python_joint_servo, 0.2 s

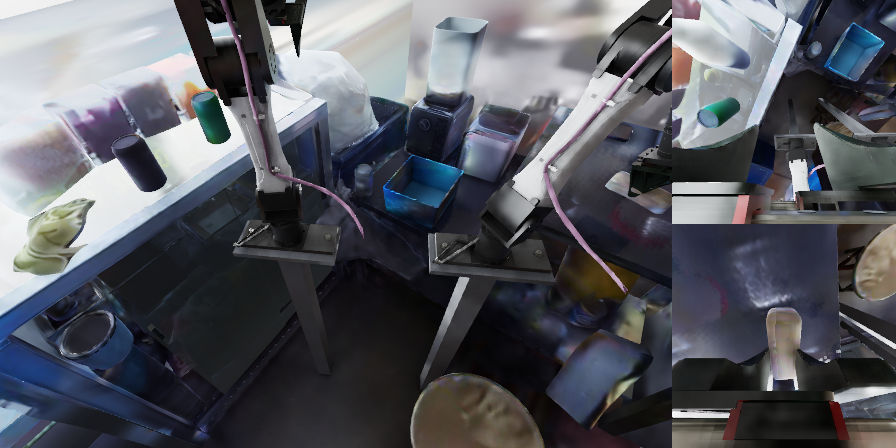R joints -58 116 85 -56 18 80, 187 -544 307, -24 -20 -95, -66 75 1, 34. L joints 11 86 110 -88 4 10, 271 251 578, 45 0 -89, -1 -100 -1, 87. Camera -423 -3 818, 65 16 -74, 16 -98 -7
right.servo_j([-1.007, 2.029, 1.488, -0.985, 0.313, 1.397])
right.gripper.move(0.034)
left.servo_j([0.185, 1.500, 1.927, -1.544, 0.076, 0.172])
left.gripper.move(0.087)

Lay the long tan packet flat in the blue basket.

right.servo_j([-0.942, 1.915, 1.472, -0.996, 0.315, 1.201])
right.gripper.move(0.000)
